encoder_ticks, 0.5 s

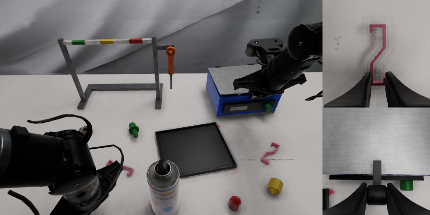R joints 7 107 -77 -4 35 6, 464 -245 107, 45 4 -89, 7 -100 -1, 22. L joints -47 98 -42 20 42 -111, 207 163 34, 16 20 -97, 76 -65 -1, 17. Camera 16 -12 480, 73 4 -68, 1 -100 -5
2129,3269,1173,2004,2451,2115,22,1508,3165,1576,2275,2522,790,17

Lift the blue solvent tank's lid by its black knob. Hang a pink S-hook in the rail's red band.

2134,3215,1098,1987,2446,2127,11,1506,3141,1552,2258,2564,813,8
